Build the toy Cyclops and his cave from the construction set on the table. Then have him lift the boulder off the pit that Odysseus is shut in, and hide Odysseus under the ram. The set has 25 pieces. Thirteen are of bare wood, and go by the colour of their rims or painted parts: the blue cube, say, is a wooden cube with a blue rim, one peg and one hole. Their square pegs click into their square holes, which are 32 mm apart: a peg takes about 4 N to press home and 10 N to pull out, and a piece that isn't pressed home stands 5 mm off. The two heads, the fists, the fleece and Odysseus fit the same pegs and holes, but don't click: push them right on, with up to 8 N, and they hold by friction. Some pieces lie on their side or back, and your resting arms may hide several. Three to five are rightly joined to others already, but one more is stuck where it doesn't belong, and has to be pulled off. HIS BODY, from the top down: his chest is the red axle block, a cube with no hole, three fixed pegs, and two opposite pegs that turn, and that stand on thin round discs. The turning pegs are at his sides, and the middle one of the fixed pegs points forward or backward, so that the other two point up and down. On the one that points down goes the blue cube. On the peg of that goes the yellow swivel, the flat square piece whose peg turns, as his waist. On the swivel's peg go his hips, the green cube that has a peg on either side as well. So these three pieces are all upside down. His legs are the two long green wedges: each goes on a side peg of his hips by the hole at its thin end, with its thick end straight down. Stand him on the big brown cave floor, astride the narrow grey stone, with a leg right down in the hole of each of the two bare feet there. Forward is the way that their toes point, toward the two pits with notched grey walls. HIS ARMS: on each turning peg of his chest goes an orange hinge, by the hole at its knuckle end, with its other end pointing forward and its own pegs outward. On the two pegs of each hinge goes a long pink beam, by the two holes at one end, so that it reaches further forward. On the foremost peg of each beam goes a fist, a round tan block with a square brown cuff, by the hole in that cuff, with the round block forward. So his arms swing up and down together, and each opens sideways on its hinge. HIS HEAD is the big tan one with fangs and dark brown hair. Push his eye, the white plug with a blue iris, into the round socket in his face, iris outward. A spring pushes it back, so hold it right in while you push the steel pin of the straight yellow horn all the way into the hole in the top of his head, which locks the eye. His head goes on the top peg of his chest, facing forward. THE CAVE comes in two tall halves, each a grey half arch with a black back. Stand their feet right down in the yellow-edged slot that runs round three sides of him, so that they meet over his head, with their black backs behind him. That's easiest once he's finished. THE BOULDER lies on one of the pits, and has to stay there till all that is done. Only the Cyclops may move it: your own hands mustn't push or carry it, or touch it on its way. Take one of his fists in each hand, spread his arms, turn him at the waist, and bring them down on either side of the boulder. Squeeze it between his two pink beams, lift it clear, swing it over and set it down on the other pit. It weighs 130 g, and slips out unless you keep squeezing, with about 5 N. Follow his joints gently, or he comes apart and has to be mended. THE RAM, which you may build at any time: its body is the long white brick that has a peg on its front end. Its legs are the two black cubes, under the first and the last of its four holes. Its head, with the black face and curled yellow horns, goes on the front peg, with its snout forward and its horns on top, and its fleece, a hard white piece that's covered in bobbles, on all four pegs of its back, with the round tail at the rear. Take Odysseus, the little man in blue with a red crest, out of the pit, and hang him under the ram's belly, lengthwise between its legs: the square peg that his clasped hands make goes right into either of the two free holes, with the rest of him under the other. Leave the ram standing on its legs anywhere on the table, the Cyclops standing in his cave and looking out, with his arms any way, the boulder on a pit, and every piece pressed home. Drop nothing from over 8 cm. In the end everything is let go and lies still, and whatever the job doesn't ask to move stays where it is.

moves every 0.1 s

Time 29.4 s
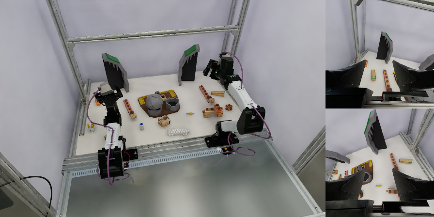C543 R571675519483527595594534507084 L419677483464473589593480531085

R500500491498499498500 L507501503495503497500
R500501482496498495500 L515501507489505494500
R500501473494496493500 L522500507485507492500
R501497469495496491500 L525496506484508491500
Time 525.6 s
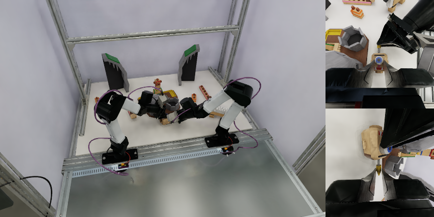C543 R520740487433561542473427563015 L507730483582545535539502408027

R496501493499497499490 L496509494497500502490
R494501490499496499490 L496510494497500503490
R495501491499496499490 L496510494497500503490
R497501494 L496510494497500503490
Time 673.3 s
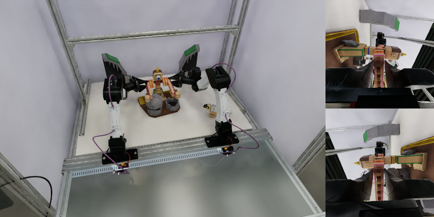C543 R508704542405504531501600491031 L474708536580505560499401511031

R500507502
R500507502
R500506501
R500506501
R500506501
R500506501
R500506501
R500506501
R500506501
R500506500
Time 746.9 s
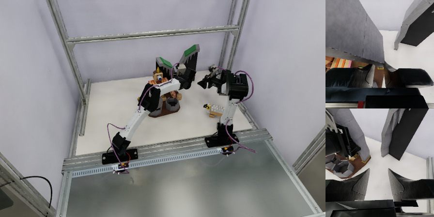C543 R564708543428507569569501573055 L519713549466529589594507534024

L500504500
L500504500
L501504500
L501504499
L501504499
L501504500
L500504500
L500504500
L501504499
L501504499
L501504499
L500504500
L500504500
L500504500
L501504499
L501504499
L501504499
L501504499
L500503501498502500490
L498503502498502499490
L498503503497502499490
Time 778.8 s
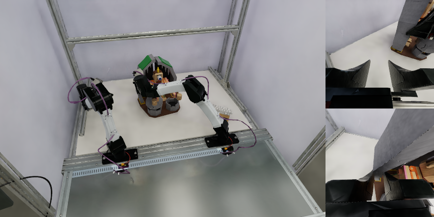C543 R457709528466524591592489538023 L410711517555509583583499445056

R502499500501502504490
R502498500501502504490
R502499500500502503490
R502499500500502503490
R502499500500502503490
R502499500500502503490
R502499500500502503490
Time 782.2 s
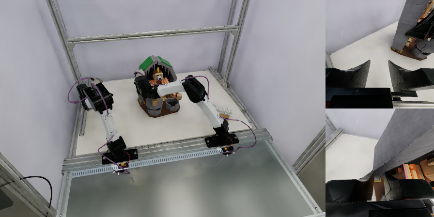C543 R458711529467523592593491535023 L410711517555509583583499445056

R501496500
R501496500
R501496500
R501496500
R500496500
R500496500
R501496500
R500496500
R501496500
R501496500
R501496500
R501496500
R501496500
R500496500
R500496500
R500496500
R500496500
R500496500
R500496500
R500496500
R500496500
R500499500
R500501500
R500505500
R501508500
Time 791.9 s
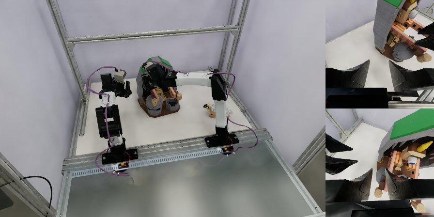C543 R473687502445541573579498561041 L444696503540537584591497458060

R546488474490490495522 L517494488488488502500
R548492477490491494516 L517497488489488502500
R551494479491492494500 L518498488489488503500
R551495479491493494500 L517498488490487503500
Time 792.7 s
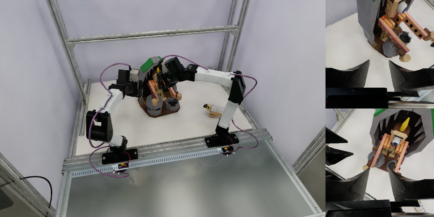C543 R499685497445556562575501566060 L461695494530554579594496467060

R551515488490503492500 L517499490491487503500
R550516489489506493500 L518500491490486504500
R548517490490507494500 L518501491490486504500
R548519492489509494500 L522502489489485504500
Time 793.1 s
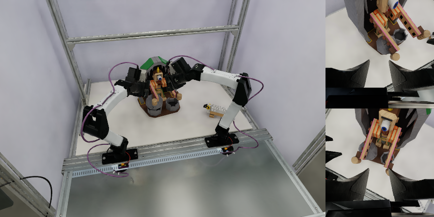C543 R512689497453564560579499562060 L471694490524562575596496472060

R546521493489509495500 L523502487489484505500
R538518493490508496500 L519501489491485505500
R529518493492506498500 L515503491492486505500
R521516493493504499500 L509504494494486505500
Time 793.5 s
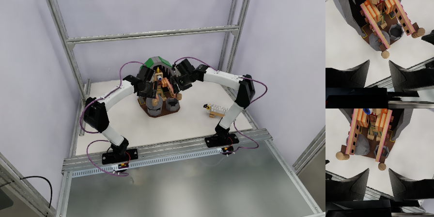C543 R522696498461571559583499556060 L480695486517570570598497479060

R517515493494504500500 L509504495495487505500
R513511495495504501500 L510503496496489504500
R509505494497503502500 L504502499498491503500
R505500494498502503500 L500503502499492503500
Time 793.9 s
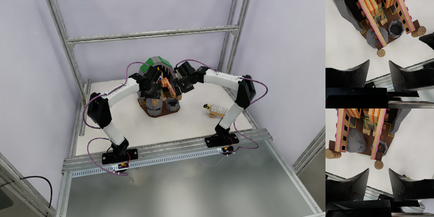C543 R526701498465574557584498554060 L484696483511574567599499485060

R503496494499501503500 L500504503500493503500
R502495494499501504500 L503505504500494503500
R503495494499501504500 L505505504500495503500
R503495494499501504500 L505504505500495503500
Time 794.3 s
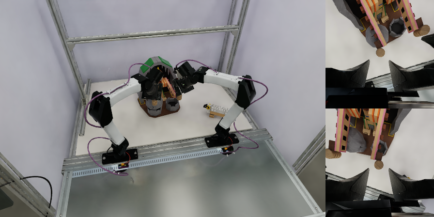C543 R526701498465574557584498554060 L485699483509575565599500487060

R503495494499501503500 L504504505501495502500
R503495495499501503500 L502502506501495502500
R503496495499501503500 L500500505502496502500
R503496495499501503500 L500499505502496502500
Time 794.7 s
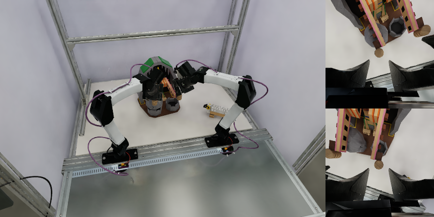C543 R526700498465574558584499554060 L486699483508576565599500488060

R503496494499501503500 L499499505502497502500
R503496494499501503500 L499499505502497502500
R503496494498501503500 L499499505502497502500
R503496494498501503500 L499499505502497502500
R503496494499501503500 L499499505502497502500
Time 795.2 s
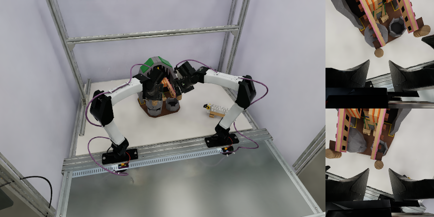C543 R526700498464574557584499554060 L486699483508576565599500488060

R503496495499501503500 L499499505502497502500
R503496495499501503500 L499499505502497502500
R503496495499501503500 L499499505502497502500
R503496494499501502500 L500498504
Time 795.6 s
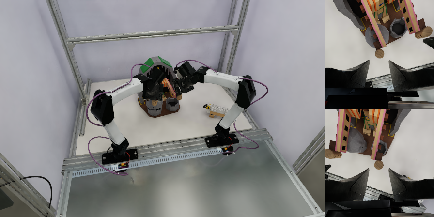C543 R526700498464574557584499554060 L486700484505575566600502490060

R503496494499501502500 L500498503
R503496495 L500498502
R503497495
R503497495
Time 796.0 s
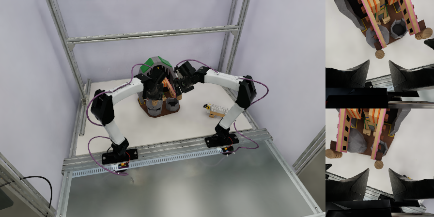C543 R526700498464573558584499554060 L485700484504575566600502491060

R503498495
R503497495
R503498495
R503499495
R502500495
R502500495
R502500495
R503500495
R503500496
R503500495
R503500495
R503500495
R501505498 L501504503499500499500
R500510500498501499500 L501508506
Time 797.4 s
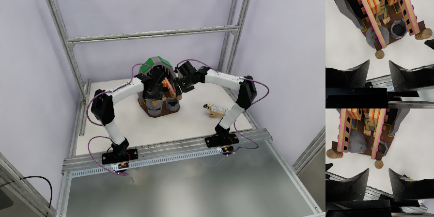C543 R526700498464573558585500553060 L486700484504575566600502491060

R498515503497502499500 L501512510497500498500
R495517506498502499500 L502515512497501497500
R494518508 L501517511497501497500
R494520507 L501517509498501498500
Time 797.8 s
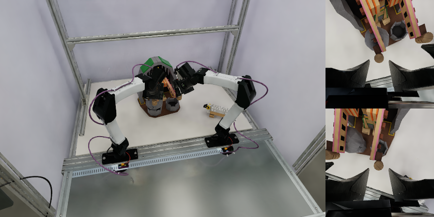C543 R526703498465574557585500552060 L486702487505575566600500493060

R495517507 L501519506
R495511506 L499516504
R494510506 L498516504
R495511505 L497515504
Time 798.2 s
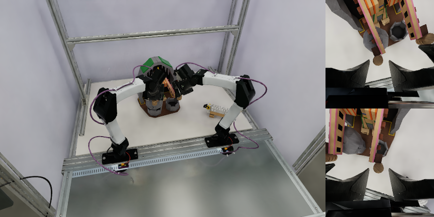C543 R525706500465574558586500552060 L487704489505575566600499493060

R495514505 L497517504
R496515505 L497519504498502500500
R496512505 L497516503498502501500
R497509504 L498513502
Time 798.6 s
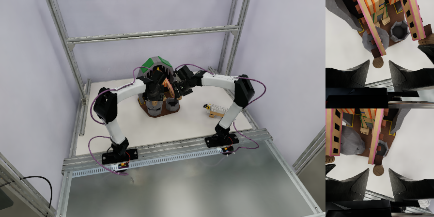C543 R524708500465574557586500551060 L487707489505575565600499493060

R497506503 L498509501
R498506502 L497509501
R498506501 L497508500
R498507501 L497508500
R498507501 L497509500
R498507501 L497509500
R499507501 L497509500
R499507501 L497509500
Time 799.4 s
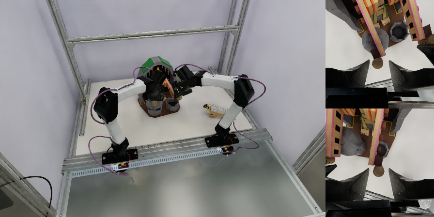C543 R524708501465574558586501551060 L487707490505575566600499493060

R499506501 L496509500
R499504501 L496508499
R499504501 L497506499
R499504501 L499503499
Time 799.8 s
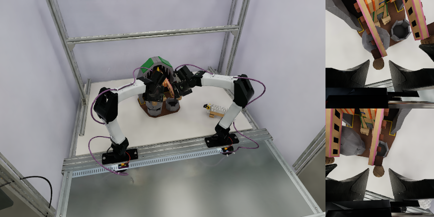C543 R524709501465574557586501551060 L487708490505576565600500492060

R499504501 L499503500
R499504501 L499503500
R499504501 L499503499
R499503500 L499503499
L499503499
L499503499
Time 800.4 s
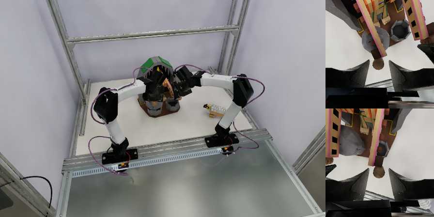C543 R524710501466575557586500551060 L487708490506576565600500492060

L499503499
L499503499
L499502500
L499502500
hold
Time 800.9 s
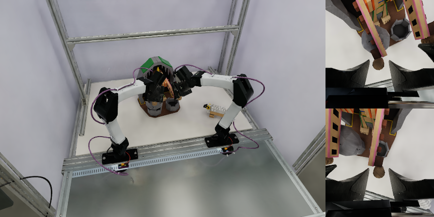C543 R524710501466575557586500551060 L487709490506576564600500491060

hold
hold
R500500500500500500460 L499500500500500500460
R500500500500500500460 L499500500500500500460
R500500500500500500460 L499500500500500500460
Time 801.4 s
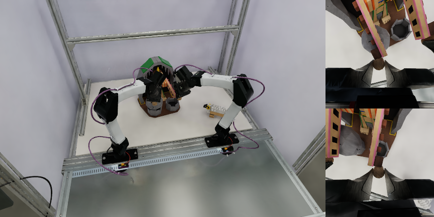C543 R524710501466575557586500551033 L487709490506576564600500491032

R500500500500500500468 L499500500500500500469
R500500500500500500468 L499500500500500500469
R500500500500500500468 L499500500500500500469
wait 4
R503493502496498498490 L497493500496502498490
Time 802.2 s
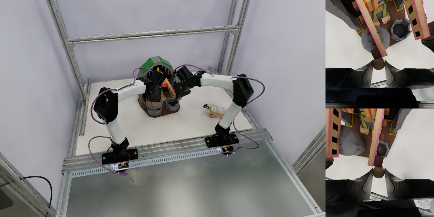C543 R524710501466575557586500551033 L487709490506577564600500490032

R505486503492496497490 L494487499491504497490
R507480504488495496490 L491481499488506496490
R509477503487494496490 L490476497486507497490
R507481496488496496490 L487480496488511498490
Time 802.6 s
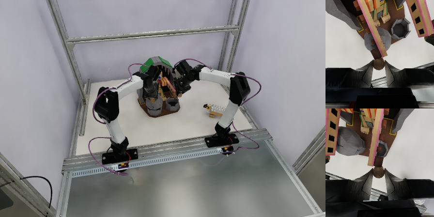C543 R524706504466580550585503553032 L484705492511581558599495489032

R504485491490498497490 L483485495490514499490
R500490486493502498490 L478490496493517500490
R497494484495505499490 L476492497496520500490
R493495482496508500490 L476492498497522500490
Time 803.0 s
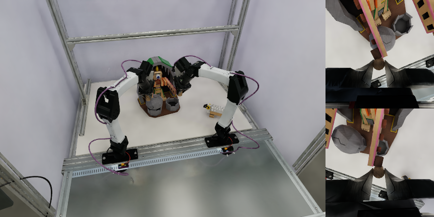C543 R524703502467583544585506552032 L476703494520585549597492475032

R492496482497510500490 L475493498498523501490
R491496483498511500490 L475494500498523501490
R491496484498512500490 L475494501498523501490
R490496486498512500490 L476493503498523501490
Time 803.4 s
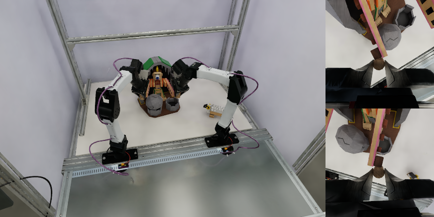C543 R521703498470584546588507546032 L468703495528585545591491459032

R489496487498513501490 L476493507498522501490
R489496488498513501490 L477494509498522501490
R489496487499513501490 L477494510498522501490
R490499488500512500490 L480497508500520501490
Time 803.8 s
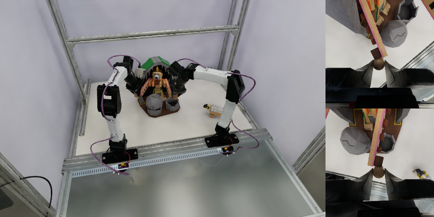C543 R517703495473584548592508537032 L460703500536585538581491443032

R491501489502511500490 L482499507502519500490
R494508491507509499490 L488507502507515500490
R497515494512508498490 L493513500511511499490
R499523499518506497490 L498521498516507498490
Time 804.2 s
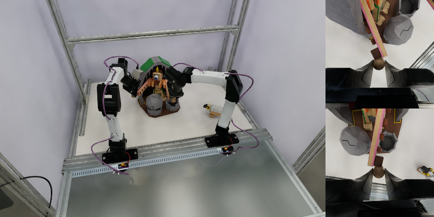C543 R514708492479581555595505530032 L455707503543582539571496430032

R501525501521505498490 L500522498519504498490
R501523504522504498490 L501521501520502497490
R501522506523504499490 L501521504521501496490
R501512507517503499490 L502512505514501497490
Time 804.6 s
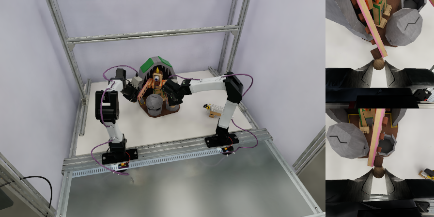C543 R514717491482569570596496529032 L455715503546571553569509428032

R501510508516503499490 L502511506513501497490
R501508509515503499490 L502510506511500497490
R501511509516502498490 L502512505512500496490
R500507507513501498490 L502507503509500497490
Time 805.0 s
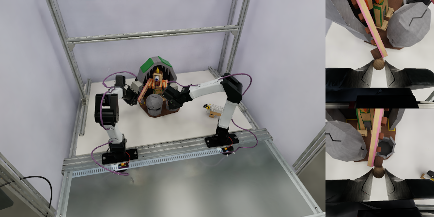C543 R514722493483560578596493527032 L455720504547563561569517430032

R500504507512501498490 L503504504507500497490
R501503507511501498490 L503503504506500497490
R501503506511501498490 L503504503506500497490
R501503506511501498490 L503504503506500497490
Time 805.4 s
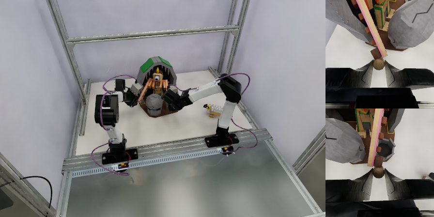C543 R514725494484554582596490526032 L455723505548558566569522431032

R500503506511502498490 L503504503506500497490
R500503506511502498490 L503504503506500496490
R500500505509502498490 L503502502504500496490
R501498503507501498490 L503500501502500496490
